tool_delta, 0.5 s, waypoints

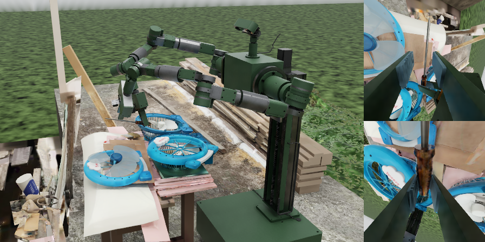R -178 661 1782, 29 93 -20, -36 30 88, 19. L -282 590 1706, -30 81 51, -17 -57 81, 32. Camera 855, 0 34 94, 100 0 0

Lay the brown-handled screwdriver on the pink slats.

R500500500500500500481 L500509551500500502499
